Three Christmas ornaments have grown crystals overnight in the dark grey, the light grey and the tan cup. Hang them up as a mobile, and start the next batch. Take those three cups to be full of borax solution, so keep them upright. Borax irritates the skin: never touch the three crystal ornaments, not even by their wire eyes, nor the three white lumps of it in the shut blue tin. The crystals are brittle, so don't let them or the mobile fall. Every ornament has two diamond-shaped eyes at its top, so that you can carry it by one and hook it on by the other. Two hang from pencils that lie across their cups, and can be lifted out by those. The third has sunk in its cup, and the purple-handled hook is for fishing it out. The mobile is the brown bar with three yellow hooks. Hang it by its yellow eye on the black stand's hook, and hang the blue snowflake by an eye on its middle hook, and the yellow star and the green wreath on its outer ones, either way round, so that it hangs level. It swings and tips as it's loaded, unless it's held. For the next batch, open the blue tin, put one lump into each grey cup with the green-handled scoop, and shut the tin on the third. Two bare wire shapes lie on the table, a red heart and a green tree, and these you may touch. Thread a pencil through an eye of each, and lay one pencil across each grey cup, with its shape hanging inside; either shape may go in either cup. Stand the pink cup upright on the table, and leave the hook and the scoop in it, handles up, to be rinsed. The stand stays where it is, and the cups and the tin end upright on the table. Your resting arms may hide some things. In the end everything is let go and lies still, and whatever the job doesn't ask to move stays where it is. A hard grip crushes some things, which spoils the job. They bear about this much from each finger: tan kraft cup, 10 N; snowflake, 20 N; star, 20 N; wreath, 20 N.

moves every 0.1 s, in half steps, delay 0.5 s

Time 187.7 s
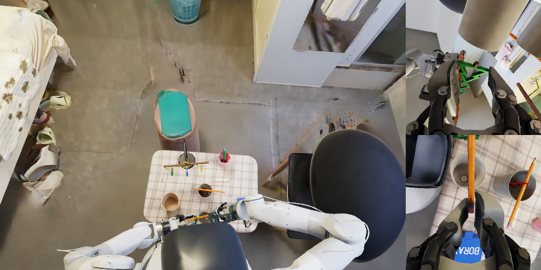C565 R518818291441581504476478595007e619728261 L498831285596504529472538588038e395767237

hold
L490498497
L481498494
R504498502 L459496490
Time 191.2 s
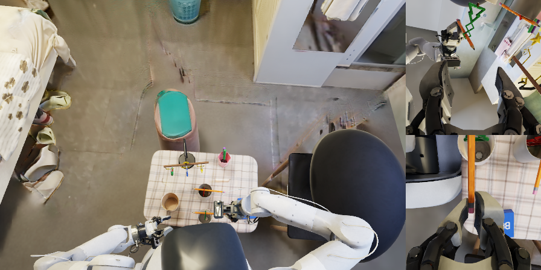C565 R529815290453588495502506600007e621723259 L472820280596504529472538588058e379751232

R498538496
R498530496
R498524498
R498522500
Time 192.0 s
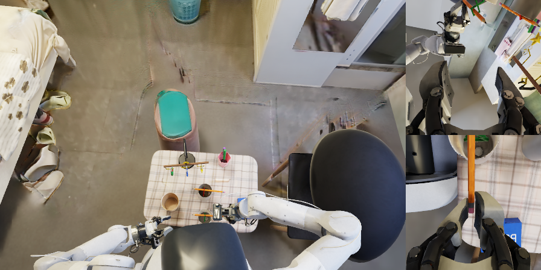C565 R529831289453588495502507600007e617729263 L472820280596504529472538588058e379751232

R498514500
R498512498
R498506498500502500520
R498502500502502500520
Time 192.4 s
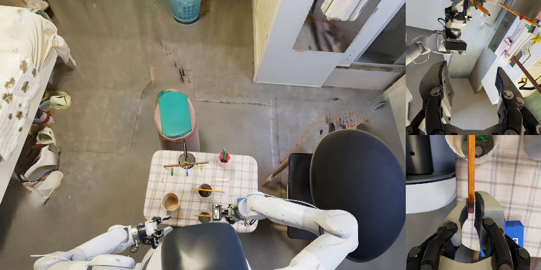C565 R529834290453588495502507600007e616731264 L472820280596504529472538588058e379751232

R498502498500500500516
R500500498
hold
hold
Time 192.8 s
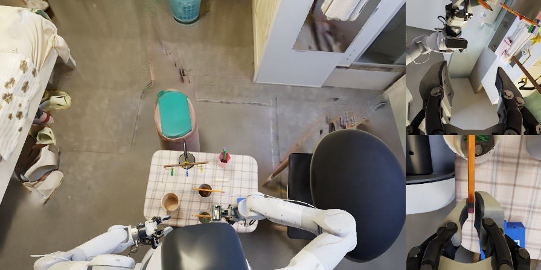C565 R529836290453588495503507600008e615732265 L472820280596504529472538588058e379751232

hold
hold
hold
hold
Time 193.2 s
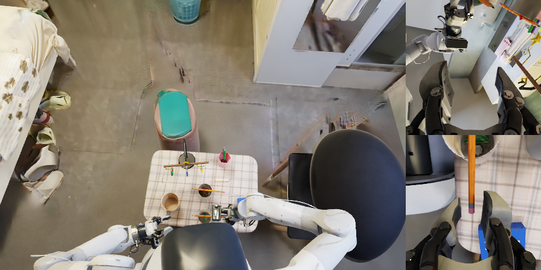C565 R529836289453588495503507600026e615732265 L472820280596504529472538588058e379751232

hold
R504490500
R510480501
R520460502
R530444501
R538432502
R542426502
R541428504
R539432504
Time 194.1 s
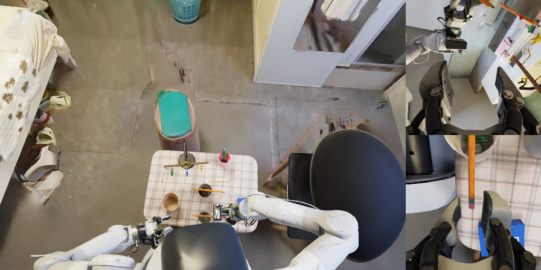C565 R530833290453588495503507600026e617730263 L472820280596504529472538588058e379751232

R528450503
R518464504
R508482501
R502494502
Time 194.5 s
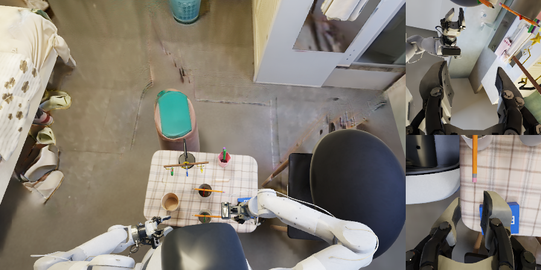C565 R539820289453588495503508600026e624725253 L472820280596504529472538588058e379751232

hold
hold
hold
hold
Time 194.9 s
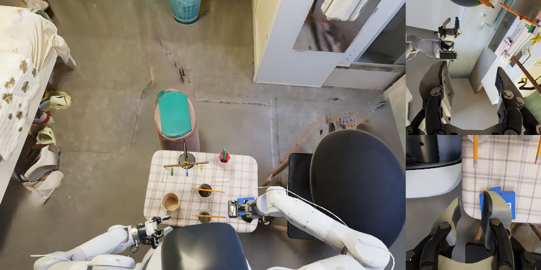C565 R544811290453588495503507600026e627722245 L472820280596504529472538588058e379751232

hold
hold
hold
hold
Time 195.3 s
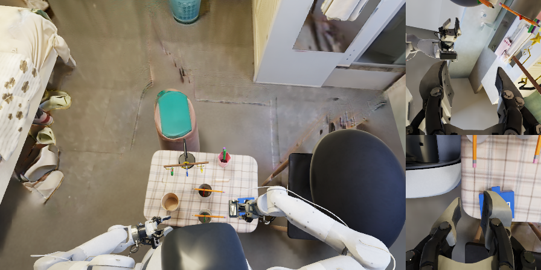C565 R544811290453588495503507600026e627722244 L472820280596504529472538588058e379751232

hold
hold
hold
hold
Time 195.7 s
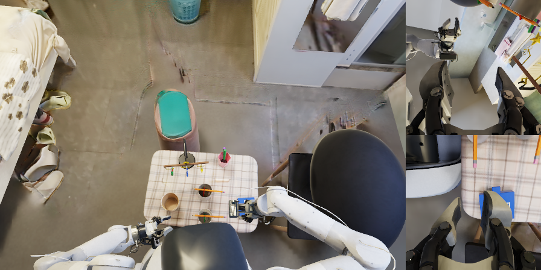C565 R544811290453588495503507600026e627722244 L472820280596504529472538588058e379751232

done
